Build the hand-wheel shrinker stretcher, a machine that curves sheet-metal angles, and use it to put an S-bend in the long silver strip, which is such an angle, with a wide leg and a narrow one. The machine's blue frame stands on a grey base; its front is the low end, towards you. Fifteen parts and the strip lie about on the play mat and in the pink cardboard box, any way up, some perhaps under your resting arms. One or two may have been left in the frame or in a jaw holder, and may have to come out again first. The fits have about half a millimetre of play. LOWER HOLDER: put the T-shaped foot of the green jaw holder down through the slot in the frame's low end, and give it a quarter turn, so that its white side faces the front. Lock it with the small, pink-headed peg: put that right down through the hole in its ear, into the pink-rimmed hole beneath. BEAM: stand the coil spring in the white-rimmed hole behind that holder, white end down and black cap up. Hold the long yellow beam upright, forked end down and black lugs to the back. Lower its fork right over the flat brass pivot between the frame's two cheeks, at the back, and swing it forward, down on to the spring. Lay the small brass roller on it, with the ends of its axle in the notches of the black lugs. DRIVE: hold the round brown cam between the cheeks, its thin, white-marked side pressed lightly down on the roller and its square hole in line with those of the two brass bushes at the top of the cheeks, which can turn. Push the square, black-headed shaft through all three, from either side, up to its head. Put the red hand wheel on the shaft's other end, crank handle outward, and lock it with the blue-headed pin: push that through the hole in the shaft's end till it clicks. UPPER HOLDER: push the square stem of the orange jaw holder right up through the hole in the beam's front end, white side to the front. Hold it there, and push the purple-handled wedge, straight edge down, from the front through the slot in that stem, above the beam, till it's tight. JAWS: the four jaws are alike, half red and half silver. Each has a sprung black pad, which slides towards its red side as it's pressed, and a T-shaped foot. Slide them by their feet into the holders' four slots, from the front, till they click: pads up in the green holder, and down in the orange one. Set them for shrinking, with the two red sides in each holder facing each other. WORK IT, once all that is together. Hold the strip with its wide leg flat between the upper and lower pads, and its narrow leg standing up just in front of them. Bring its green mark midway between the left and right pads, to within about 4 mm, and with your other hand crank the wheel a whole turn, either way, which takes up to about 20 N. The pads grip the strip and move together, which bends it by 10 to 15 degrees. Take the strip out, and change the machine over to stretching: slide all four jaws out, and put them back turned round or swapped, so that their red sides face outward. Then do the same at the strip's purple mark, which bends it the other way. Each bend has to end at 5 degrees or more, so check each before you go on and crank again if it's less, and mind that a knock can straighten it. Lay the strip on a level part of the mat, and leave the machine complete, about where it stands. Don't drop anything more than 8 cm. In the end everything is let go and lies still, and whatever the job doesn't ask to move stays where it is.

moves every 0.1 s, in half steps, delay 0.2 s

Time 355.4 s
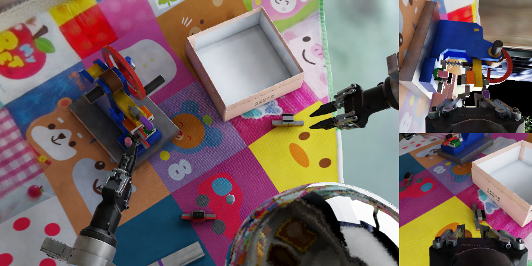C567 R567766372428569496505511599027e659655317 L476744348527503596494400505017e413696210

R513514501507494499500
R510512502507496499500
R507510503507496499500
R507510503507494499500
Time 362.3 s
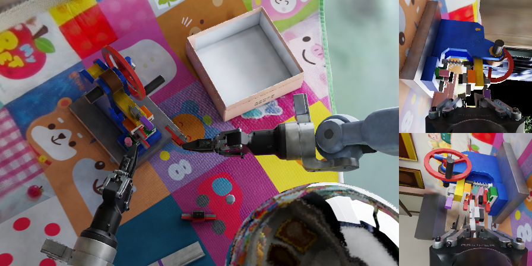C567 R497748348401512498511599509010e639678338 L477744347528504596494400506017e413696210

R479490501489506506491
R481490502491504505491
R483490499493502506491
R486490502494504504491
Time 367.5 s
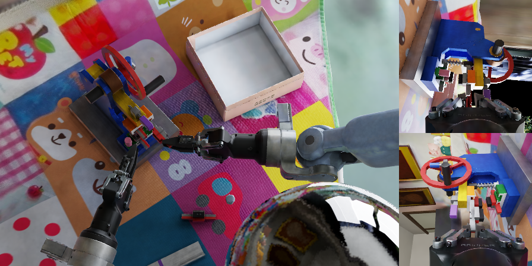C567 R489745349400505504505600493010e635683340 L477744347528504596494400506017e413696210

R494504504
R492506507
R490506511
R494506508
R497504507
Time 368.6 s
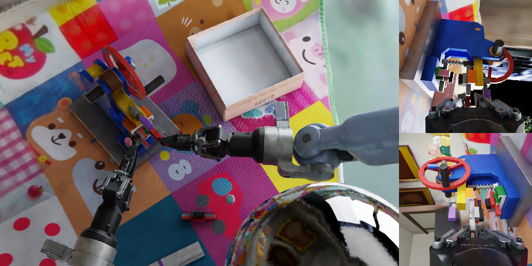C567 R488746350400505504505600494010e633684340 L477744347528504596494400506017e413696210

R492498507
R494498508
R491498509
R490496511
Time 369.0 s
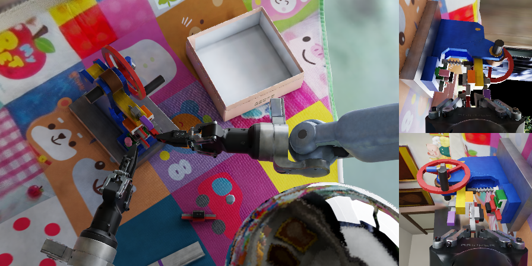C567 R486746352400505504505600494010e632685341 L477744347528504596494400506017e413696210

R490496511
R491496509
R496496505
R497496501e503508495
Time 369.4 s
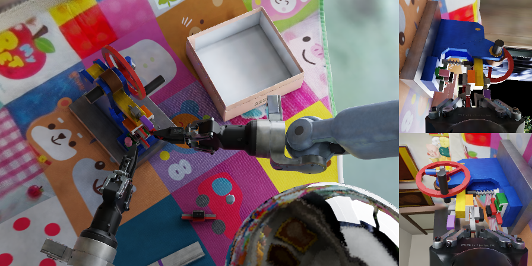C567 R484746354400506504505600494010e631685342 L477744347528504596494400506017e413696210

R499496502e503508495
hold
hold
hold
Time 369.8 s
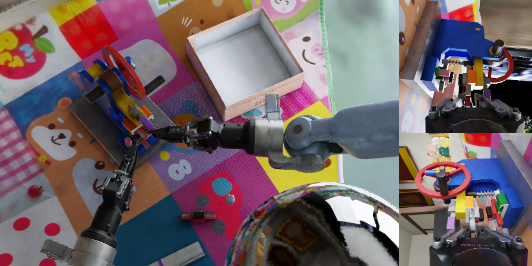C567 R484746354400506504505600493010e631686341 L477744347528504596494400506017e413696210

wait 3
R493498506
R489500510
R488500512
R490500511
R489500510
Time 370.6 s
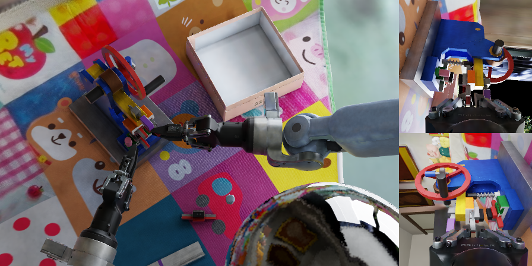C567 R483746355400505504505600494010e630687342 L477744347528504596494400506017e413696210

R489500510
R489500510
R492500512
R493500510e498510495
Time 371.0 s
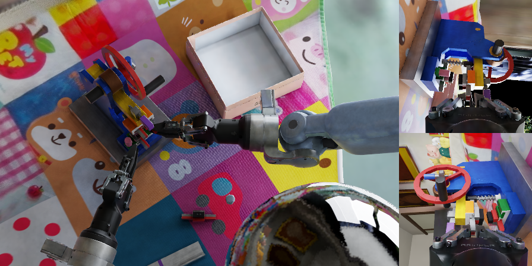C567 R481746357400505504505600494010e629688342 L477744347528504596494400506017e413696210

R497498507e501510494
R497498505
R498498504
R498498504
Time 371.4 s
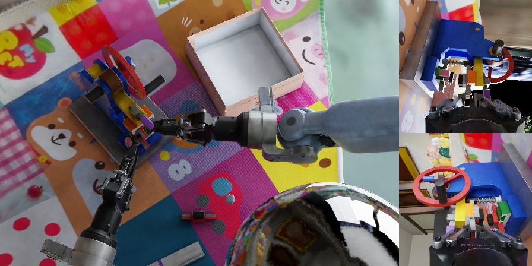C567 R481746358400505503505600493010e628689342 L477744347528504596494400506017e413696210

R498498504
R498498504
R498498504
R498498504
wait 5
R499500502
R500500500
R500500500499502502514
R500500500499502502507
R501500498500500500505
R502504496
R511504496
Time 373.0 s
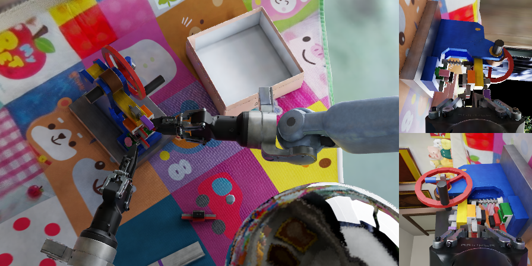C567 R481746359400504505504600494017e629689342 L477744347528504596494400506017e413696210

R520504494
R545502492
R567502489
R548504491
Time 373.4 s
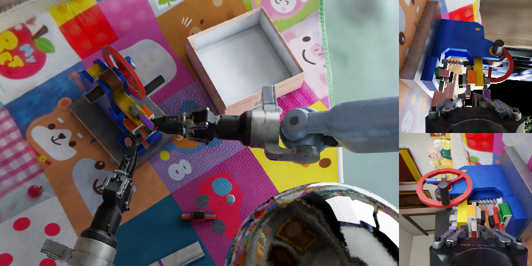C567 R485745359400505505504600494017e631687341 L477744347528504596494400506017e413696210

R525516479510492493500e519494487
R518520466523486489500e516492490
R525524474529486485500
R523522473529486485500
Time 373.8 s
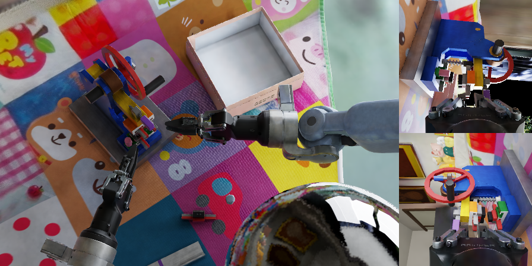C567 R492745357400507501507600504017e636684338 L477744347528504596494400506017e413696210

R525524470529486485500
R528526464529484485500
R532528464530484483500
R534526465530486483500
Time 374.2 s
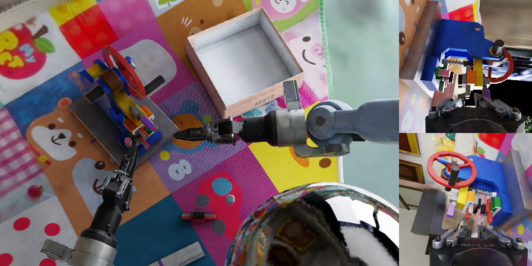C567 R496748352402517493514595528017e640679337 L477744347528504596494400506017e413696210

R534526461529484485500
R533528458531484486500
R536530460531486486500
R538528456528486487500
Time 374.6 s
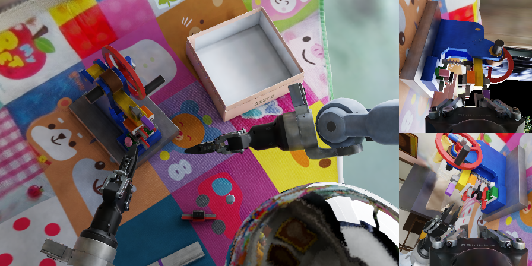C567 R502752346405529488519584551017e643675335 L477744347528504596494400506017e413696210

R536528455529486485500
R536530455529486485500
R536526455528484487500
R536528455529484485500
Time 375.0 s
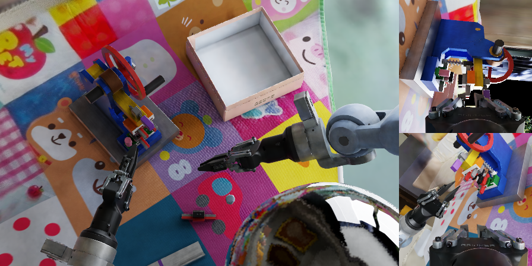C567 R508756339409539486519570569017e647671332 L477744347528504596494400506017e413696210

R535528459529486485500e520490476
R532526455528486487500e520492476
R533528458528486487500
R530526459529486485500
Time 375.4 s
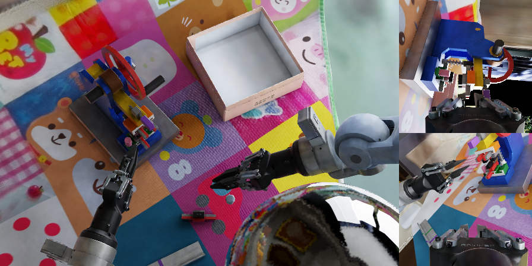C567 R515761332415552487516547587017e651668328 L477744347528504596494400506017e413696210

R529526461529486485500
R525522461526486488500
R517518473515492492500
R515516476515492492500
